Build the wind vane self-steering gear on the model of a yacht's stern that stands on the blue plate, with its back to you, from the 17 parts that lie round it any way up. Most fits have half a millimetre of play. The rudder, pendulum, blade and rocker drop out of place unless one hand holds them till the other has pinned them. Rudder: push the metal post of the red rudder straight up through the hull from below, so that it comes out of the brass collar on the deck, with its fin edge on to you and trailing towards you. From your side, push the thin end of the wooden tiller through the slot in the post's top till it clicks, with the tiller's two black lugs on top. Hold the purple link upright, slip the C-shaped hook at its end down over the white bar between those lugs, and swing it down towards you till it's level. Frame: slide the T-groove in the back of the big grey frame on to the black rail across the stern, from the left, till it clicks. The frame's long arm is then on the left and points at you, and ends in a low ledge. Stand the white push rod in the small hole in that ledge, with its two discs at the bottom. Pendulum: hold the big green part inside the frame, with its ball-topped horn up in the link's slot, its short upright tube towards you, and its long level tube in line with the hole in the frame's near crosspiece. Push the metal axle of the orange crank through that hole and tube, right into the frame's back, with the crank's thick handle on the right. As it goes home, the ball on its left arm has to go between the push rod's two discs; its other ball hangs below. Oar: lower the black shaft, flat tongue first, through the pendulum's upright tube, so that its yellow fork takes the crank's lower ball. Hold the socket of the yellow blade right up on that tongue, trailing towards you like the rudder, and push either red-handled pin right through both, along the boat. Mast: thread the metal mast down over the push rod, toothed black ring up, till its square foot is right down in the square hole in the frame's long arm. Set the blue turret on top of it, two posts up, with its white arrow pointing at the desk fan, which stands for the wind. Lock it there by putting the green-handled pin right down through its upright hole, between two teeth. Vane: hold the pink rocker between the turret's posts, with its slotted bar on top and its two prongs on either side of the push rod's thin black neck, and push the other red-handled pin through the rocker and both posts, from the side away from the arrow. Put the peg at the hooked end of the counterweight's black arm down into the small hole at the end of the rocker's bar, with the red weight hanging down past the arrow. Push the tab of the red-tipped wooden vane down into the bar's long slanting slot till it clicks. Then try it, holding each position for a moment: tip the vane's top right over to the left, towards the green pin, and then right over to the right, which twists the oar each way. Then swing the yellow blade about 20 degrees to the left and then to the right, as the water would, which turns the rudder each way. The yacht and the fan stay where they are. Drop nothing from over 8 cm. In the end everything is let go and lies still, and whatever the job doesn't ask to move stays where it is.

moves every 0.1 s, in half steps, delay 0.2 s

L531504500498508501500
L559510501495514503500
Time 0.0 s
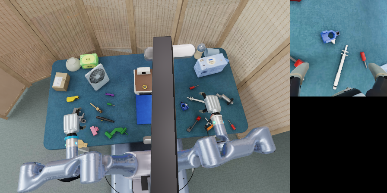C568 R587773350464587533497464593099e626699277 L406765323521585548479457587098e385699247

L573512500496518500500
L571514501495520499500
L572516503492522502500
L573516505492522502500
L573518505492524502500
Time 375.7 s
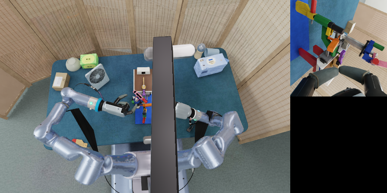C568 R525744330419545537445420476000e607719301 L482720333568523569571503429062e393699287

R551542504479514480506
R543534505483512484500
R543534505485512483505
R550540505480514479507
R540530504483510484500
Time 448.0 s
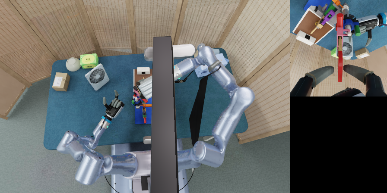C568 R498701339463584538429501430015e591663315 L448753354480419555567530568072e407729285

R493508504
R497504502500500500482
R497500499500500500482
hold
hold
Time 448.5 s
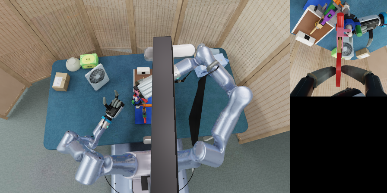C568 R497702341463584539429501430006e590664316 L448753354480419555567530568072e407729285

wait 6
R500504500
R501508502
R501510502501500497500
R502514503
R503516505
R502512503
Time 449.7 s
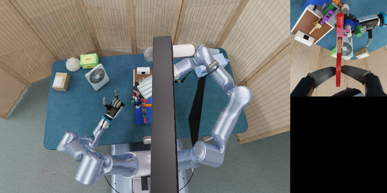C568 R497703340463584539429501430005e590664316 L448753354480419555567530568072e407729285

R504510502
R505510504
R505510504
R505508504
R505508504
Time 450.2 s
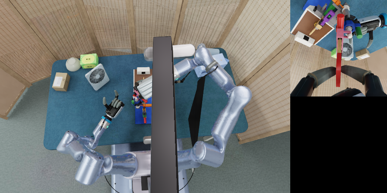C568 R497704341463584539429501429005e590665316 L448753354480419555567530568072e407729285

R505508504
R505508504
R504508502
R504508502
R504508502
R504508502
R504508502
R505508504
R505508504
R504508502
R505510504
R503512505
R503514505
R503516505500500496500
R505516504
R505516504
R507516503
R507516503
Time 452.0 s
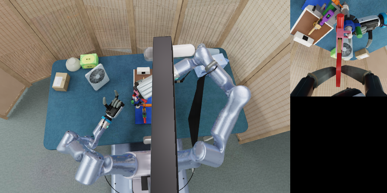C568 R496704341462584538429500429005e590665317 L448753354480419555567530568072e407729285

R508516505
R508516505
R507516503
R507516503
R507516503
R507516503
R507516503
R507516503
R507516503
R504504502501502497500
R502494499502500499500
R502496499502500499516
R502496499500500500516
R500496500500500500506
hold
